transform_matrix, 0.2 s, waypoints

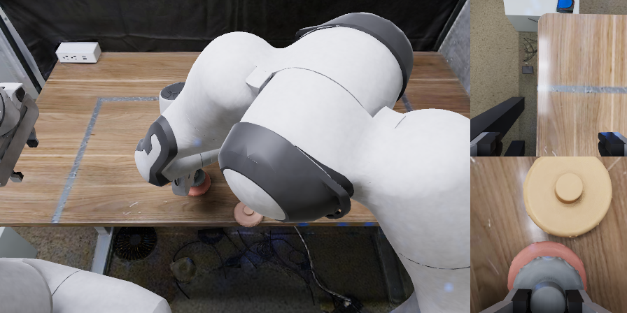R 422 156 52, 0 -1 -100, 98 -21 0, 26. L 342 487 224, 0 0 -100, 100 0 0, 77. Camera -98 54 781, 62 -1 -79, -2 -100 0
right matrix: 0.207 0.978 -0.003 0.422 0.978 -0.207 -0.015 0.156 -0.015 0.000 -1.000 0.052; gripper: 0.026
left matrix: -0.001 1.000 0.005 0.342 1.000 0.001 -0.003 0.487 -0.003 0.005 -1.000 0.224; gripper: 0.077

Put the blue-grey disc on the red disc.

right matrix: 0.325 0.946 -0.003 0.421 0.946 -0.325 -0.005 0.157 -0.005 -0.001 -1.000 0.046; gripper: 0.000
left matrix: 0.001 1.000 0.002 0.342 1.000 -0.001 -0.007 0.488 -0.007 0.002 -1.000 0.224; gripper: 0.078
